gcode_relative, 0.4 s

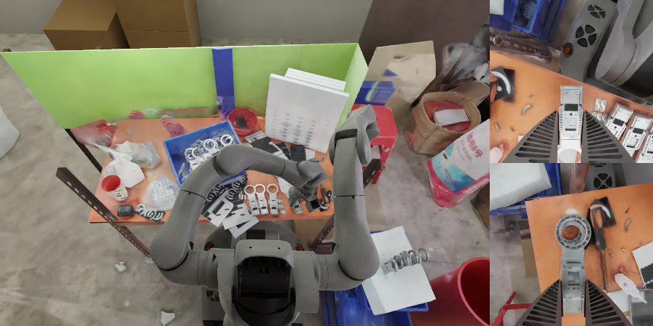R 536 -382 86, 1 4 -100, 7 100 4, 35. L 397 -172 47, 12 6 -99, -42 91 0, 37. Camera -171 36 1246, 54 2 -84, 3 -100 0

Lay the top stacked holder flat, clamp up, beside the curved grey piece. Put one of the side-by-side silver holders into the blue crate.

T1 G91 G1 X0.8 Y0.4 Z1.8 A0.0 B0.0 C0.0 S0.0
T2 G91 G1 X0.5 Y-0.5 Z1.2 A0.0 B0.0 C-0.3 S0.0
